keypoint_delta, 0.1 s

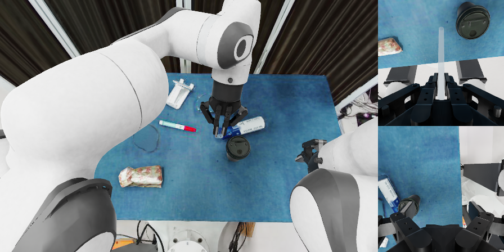R 266 548 95, 0 100 2, -11 2 -99, 85. L 89 607 243, -7 83 -56, 99 -2 -15, 10. Camera 860, 0 92 39, 100 0 0

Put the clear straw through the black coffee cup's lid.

L515504507496491491515490485
